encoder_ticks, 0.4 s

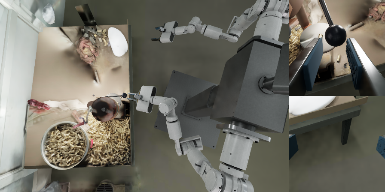R joints -97 77 97 -84 28 30 -17, 526 -413 161, 76 1 -65, 0 -100 -2, 94. L joints -97 -103 146 -95 -132 -80 122, 522 141 316, 81 7 -58, 9 -100 1, 27. Torso joints 135. Base. Camera 374 277 1466, 5 -15 -99, -94 -33 0
940,2923,3154,1089,2369,2394,1858,94,943,879,3714,970,548,1135,3433,27,135,0,0,2048

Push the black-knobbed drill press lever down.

940,2923,3154,1089,2369,2394,1858,94,922,872,3696,1024,543,1161,3419,3,135,0,0,2048
